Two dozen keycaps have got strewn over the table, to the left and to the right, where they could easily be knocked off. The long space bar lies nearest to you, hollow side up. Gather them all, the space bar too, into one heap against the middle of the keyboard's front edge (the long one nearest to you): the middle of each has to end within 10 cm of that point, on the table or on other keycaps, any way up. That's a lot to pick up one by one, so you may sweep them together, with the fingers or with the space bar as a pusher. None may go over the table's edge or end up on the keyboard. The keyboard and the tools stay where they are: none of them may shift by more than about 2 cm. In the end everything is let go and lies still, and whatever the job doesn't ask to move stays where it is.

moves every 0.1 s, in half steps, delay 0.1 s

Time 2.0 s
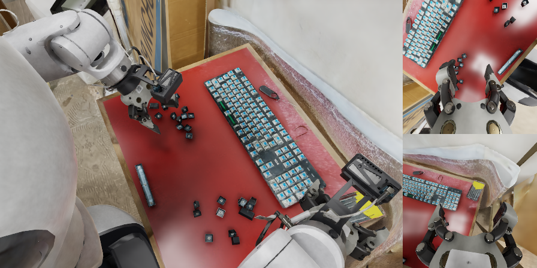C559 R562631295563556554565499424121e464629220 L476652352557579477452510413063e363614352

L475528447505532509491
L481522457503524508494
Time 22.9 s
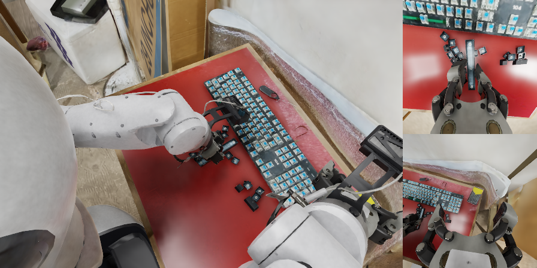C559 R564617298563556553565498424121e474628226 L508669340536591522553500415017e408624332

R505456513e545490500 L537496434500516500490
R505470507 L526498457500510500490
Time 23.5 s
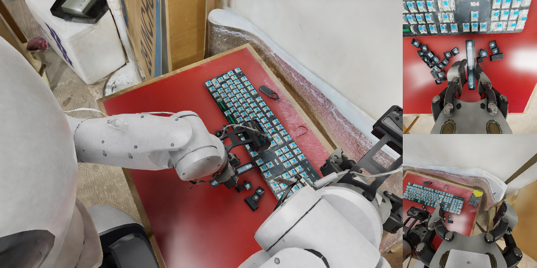C559 R565610301563556553565499424121e482627227 L517669324539591517541500409017e416622326

R502494501 L524500456500512500490
L532504444500514500490e538488505
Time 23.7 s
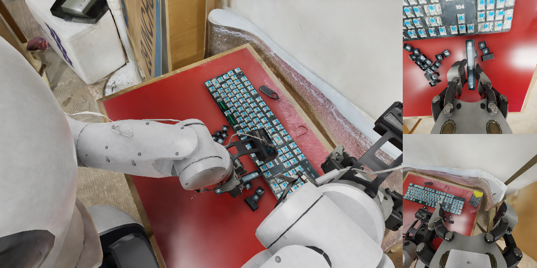C559 R565609301564556553565499424121e484626226 L520669319540590516537500407017e418622325

Re507496490 L524500456500510500490e532492520
Re511494483 L525500463503512499490
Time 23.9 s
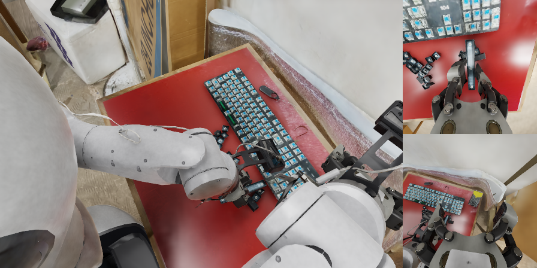C559 R565608301564556553565499424121e484626225 L522670314540591513533499406017e421621326

L519502474502510501490
L523504458500512500490
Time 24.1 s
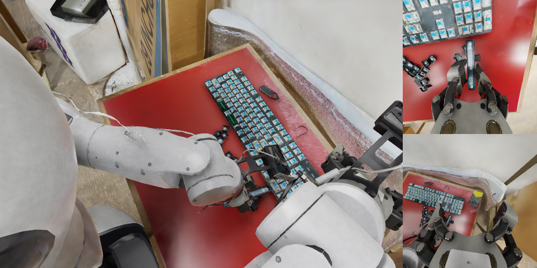C559 R565609301563556553565499424121e485625224 L524670311541591513530500405017e424620326

L532504444500514500490e542482501
Re515490474 L526504448500512500490e540482509
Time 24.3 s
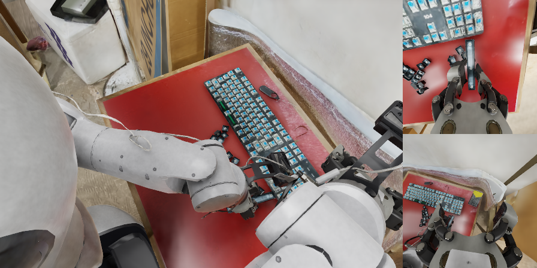C559 R565608301563556553565498424121e486625223 L527671306541591511526499403017e427619326

Re519488469 L523500471503510499490
R502502496 L518502473502508501490
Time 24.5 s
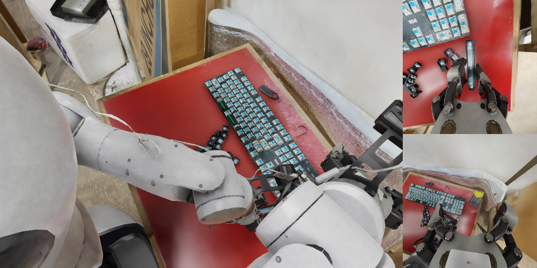C559 R565608301563556554565499424121e487625222 L529671302541591509522499403017e430617326

L511524481
L504548491e509496509
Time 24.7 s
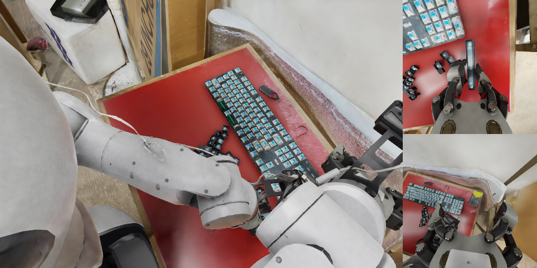C559 R565608301564556553565498424121e487624221 L531672299542590508520500402017e432616325

Re518488473 L491542509500496500490e503502521
Re520484468 L491518522503492499490
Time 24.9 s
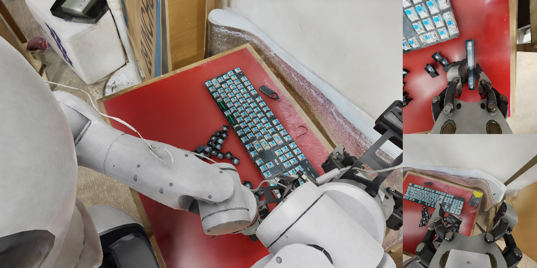C559 R565608301563556554565499424121e488624220 L531677298542591508521499402017e433616326

L487502536502486501490
L479500548500482500490
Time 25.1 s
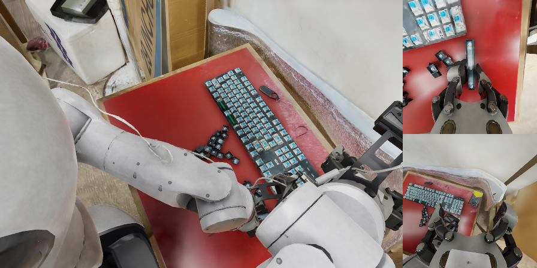C559 R565609301563556553565498424121e489623218 L530678301541590510525500403017e432616328

L472502562500484500490
Re519484474 L468502565499488502490
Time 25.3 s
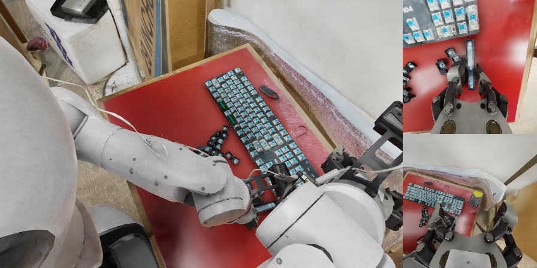C559 R565609301563556553565498424121e490622217 L528678307541590513531500405017e429618330

Re522482469 L482500542500494500490
L480500541500502500490
